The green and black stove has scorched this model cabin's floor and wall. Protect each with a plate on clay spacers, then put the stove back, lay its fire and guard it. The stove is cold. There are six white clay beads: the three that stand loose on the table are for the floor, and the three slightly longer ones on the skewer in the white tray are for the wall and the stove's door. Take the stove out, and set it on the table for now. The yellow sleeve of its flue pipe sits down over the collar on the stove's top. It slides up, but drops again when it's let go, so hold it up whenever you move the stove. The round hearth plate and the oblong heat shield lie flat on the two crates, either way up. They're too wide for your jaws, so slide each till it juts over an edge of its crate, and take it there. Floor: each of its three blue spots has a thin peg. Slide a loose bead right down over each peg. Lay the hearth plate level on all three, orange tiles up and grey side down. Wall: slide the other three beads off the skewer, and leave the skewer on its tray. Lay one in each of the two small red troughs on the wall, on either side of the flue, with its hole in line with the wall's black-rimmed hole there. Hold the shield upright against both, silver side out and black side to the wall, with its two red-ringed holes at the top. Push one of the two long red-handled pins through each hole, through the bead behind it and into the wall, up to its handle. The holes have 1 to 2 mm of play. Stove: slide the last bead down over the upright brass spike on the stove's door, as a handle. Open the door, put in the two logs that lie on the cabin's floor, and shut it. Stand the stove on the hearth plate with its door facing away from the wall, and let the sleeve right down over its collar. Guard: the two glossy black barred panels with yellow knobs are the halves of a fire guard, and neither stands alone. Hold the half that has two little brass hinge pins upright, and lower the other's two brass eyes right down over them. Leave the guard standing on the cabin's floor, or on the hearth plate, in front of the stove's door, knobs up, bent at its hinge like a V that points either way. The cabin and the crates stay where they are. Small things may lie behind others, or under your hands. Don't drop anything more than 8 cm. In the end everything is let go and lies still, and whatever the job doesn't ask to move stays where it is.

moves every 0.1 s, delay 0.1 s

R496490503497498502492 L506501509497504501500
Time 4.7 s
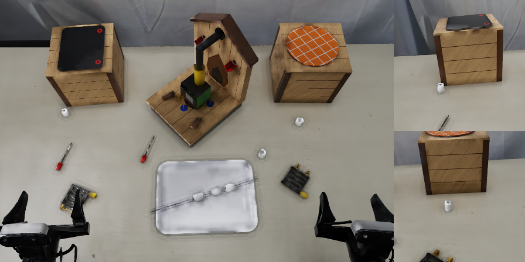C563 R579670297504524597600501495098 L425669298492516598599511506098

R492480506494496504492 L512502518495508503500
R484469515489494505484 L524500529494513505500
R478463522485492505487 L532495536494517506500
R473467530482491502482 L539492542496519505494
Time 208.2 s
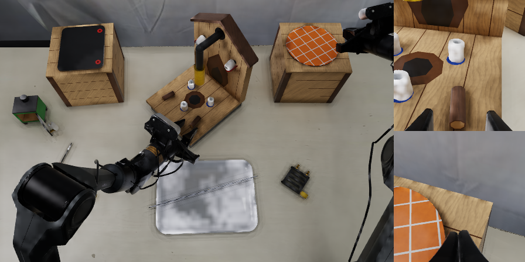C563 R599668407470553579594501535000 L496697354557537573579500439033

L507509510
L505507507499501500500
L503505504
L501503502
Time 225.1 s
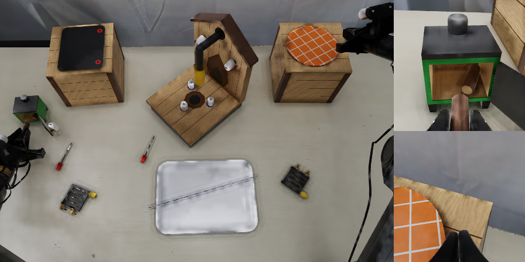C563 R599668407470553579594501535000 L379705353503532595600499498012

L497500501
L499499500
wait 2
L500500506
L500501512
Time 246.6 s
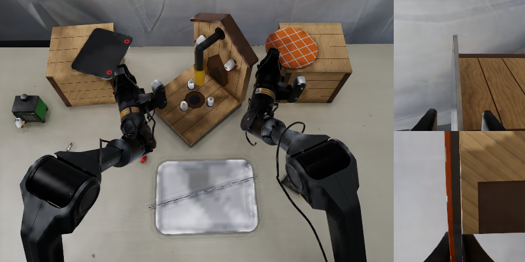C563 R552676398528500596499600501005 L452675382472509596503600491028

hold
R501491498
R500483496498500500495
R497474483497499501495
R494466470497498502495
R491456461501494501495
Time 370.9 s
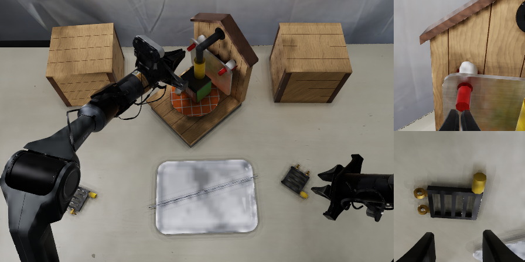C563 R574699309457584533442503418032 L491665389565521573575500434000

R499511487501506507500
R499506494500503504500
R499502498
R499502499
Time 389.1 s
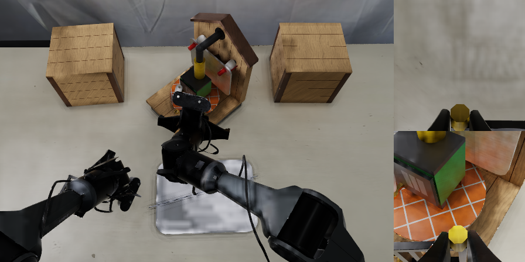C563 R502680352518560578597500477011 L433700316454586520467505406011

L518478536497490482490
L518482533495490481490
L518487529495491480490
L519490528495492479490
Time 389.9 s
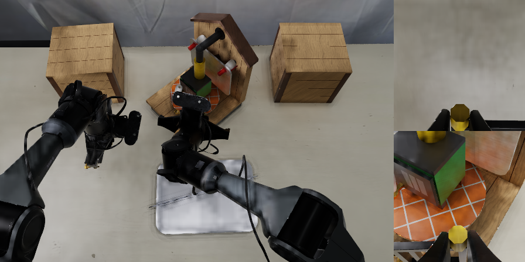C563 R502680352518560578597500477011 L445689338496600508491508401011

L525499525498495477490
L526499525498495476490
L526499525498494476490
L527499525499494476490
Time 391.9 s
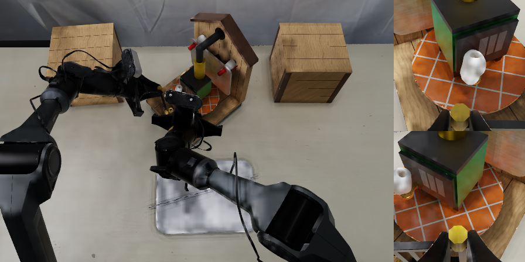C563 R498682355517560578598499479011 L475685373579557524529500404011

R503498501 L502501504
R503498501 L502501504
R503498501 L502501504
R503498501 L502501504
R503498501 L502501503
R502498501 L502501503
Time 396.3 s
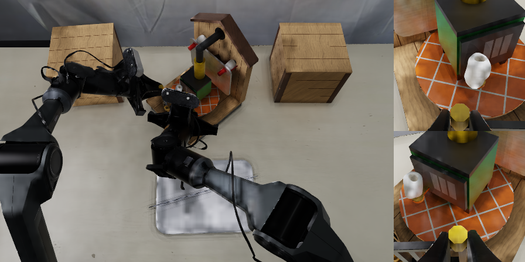C563 R495682356516559579598502478011 L476685374578557525531501405011

R502503500
R502503500
R502503500
R503503500
R502503500
R502503500
R503502500
R503502500
R503502500
R503502500
R503502500
R502502500
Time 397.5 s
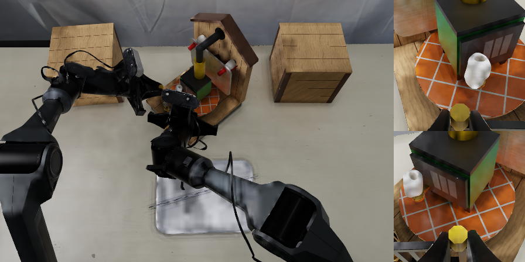C563 R495682356516559579598502478011 L476685374578557525531501405011

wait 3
R502500501
R503500501
R503500501
R502499501
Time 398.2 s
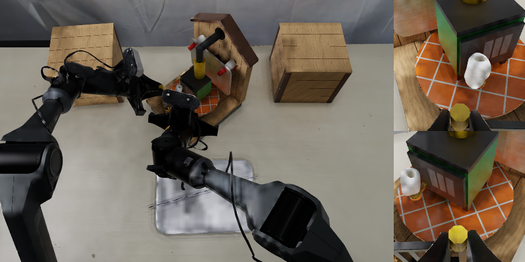C563 R496683356517559579598501478011 L476685374578557525531501405011

R501498501
R501498501
R501499501
R501500501
R501501501
R501502501
R501502500
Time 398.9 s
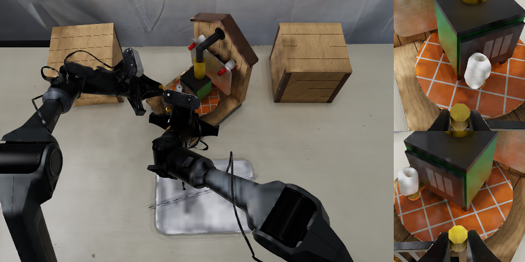C563 R496683356517559579598502478011 L476685374578557525531501405011

R501503500
R501502500
hold
hold
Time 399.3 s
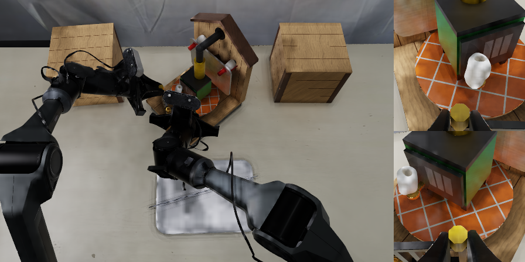C563 R496684356516559579598502478011 L476685374578557525531500405011

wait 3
R500503501
R500505500
R501506500
R500506500
R500507500 L500501500
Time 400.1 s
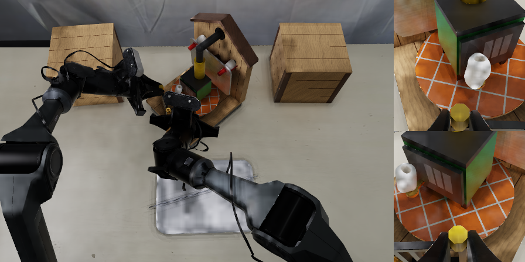C563 R496685356516559579598502478011 L476685374578557525531500405011

R500507500 L500502500
R500507500 L499504500
R501507500 L500505500
R501506500 L500506500
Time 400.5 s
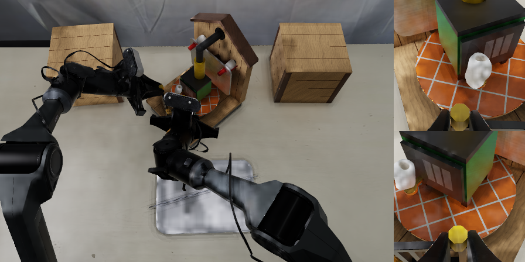C563 R496686356516559579598503478011 L476685374578557526531501405011

R501505499 L500506499
R501503499 L500504500
R501502499 L500503500
R501502500 L500502500
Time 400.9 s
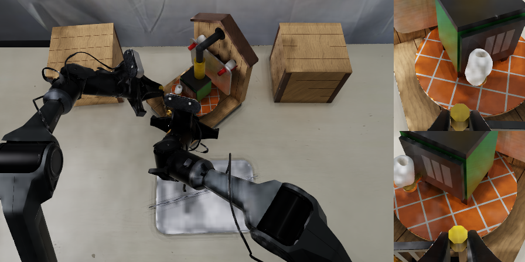C563 R496687356516559579598502478011 L476686374578557526531500405011

R501502500 L500502500
R501502499 L500502500
R501502499 L500502500
R501502500 L500502500
R501502500
hold
R501502499
R501502499
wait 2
R501502499
hold
R501502500500501499516 L500500500500500500516
R501501500500501499516 L500500500500500500516
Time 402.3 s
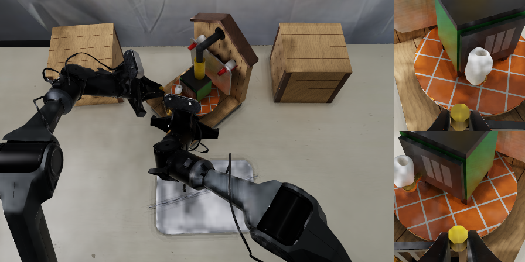C563 R496687356516559579598502478014 L476686374578557525531500405014

R500501500500501500512 L499500500500500500512
R500498499
R500496499
R500497500
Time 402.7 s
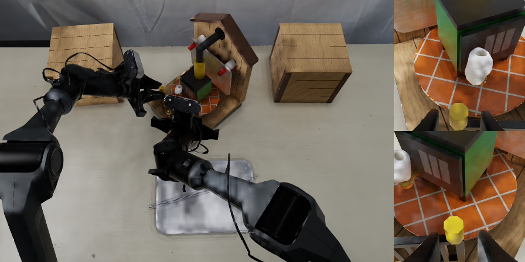C563 R496689356517559579597502478025 L476686374578557525531500405026

R500496500
R500496500
R499496500
R499496500
R499496500
R499492495 L496496498
R498488491 L492492497
R497484487 L489488495
R496481485 L487484494
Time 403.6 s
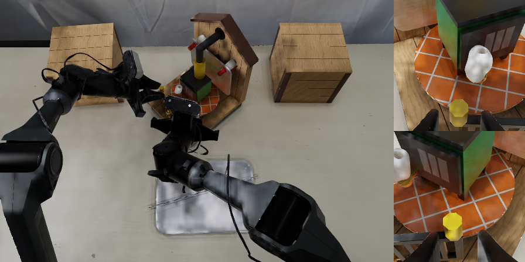C563 R496687355517559579597501478025 L475686374579556525531500405026

R496478483 L484480493501498500500
R496477481 L483478492500496500500
R496474477 L479474492500492500500
R495471474 L476471492500489500500
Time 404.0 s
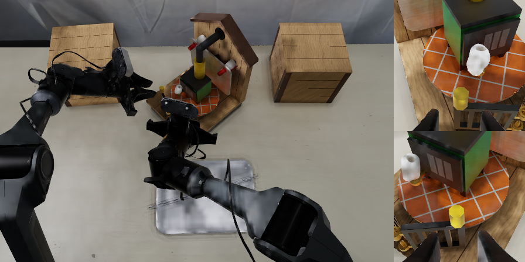C563 R494681349517558579597502477025 L469680372578556529535500406026

R496474476 L478474493500489501500
R497477480 L481478496501489501500
R498484488 L488486498501493501500
R499489493 L493493500501496501500
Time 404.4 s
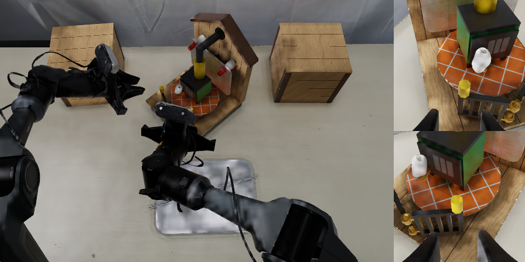C563 R494675343518559579597501477025 L464674369574556537544500410026

R499492497 L496495501
R498492498 L497496501
R498492498 L498495501
R498492498 L498495501
R498492498 L498495501
R498492498 L498495501
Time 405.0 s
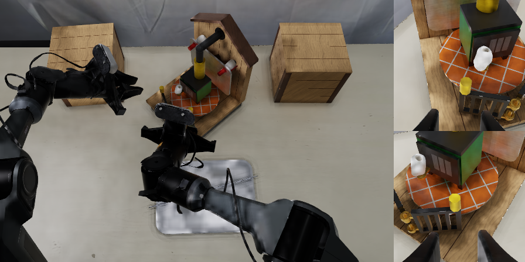C563 R494675343518559579597501477025 L463674369574556537545499411026

R498493498 L498495501
R498494499 L498494502
R499497500 L498495501
L499497501
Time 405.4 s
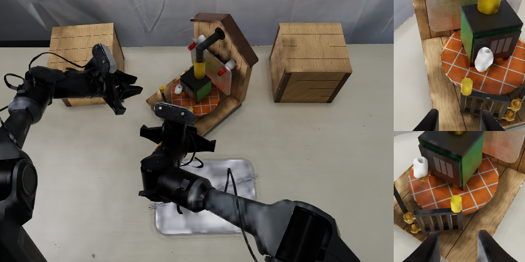C563 R493674342517559579597502477025 L463673369574556538546500411026

L499498501
L499498501
L499498501
L499498501
L499498501
hold
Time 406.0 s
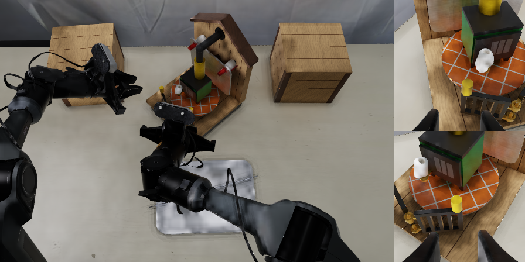C563 R493673342517559579597502477025 L463673369574556538546500411026

hold
hold
hold
hold
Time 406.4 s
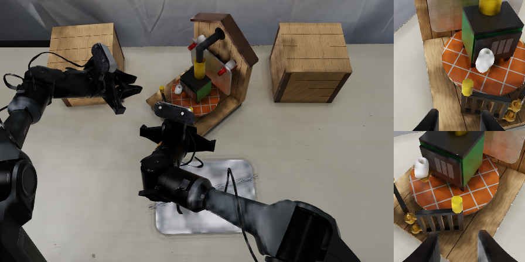C563 R493673342517559579597502477025 L463673369574556538546500411026

hold
hold
hold
hold
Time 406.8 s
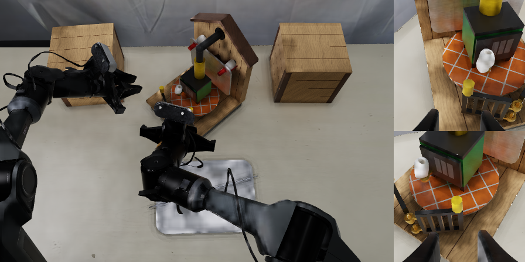C563 R493673342517559579597502477025 L463673370573556538546500411026

hold
hold
hold
hold
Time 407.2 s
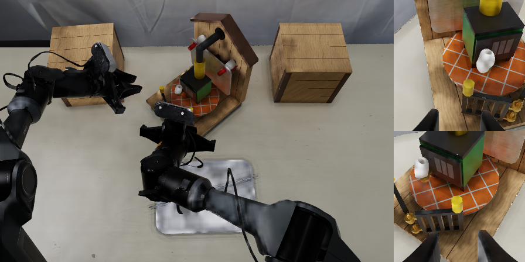C563 R493673342517559579597502477025 L463672370573556538546500411026

done
